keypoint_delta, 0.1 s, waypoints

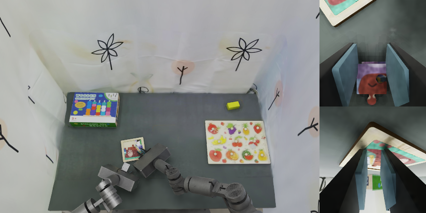R -107 1272 429, -49 70 52, -73 -1 -68, 13. L -167 1268 334, 18 90 39, 91 0 -42, 28. Camera 1295, -2 88 47, 100 2 0

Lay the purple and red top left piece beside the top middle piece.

R500500500505502503498501497 L501502500496500502504501498
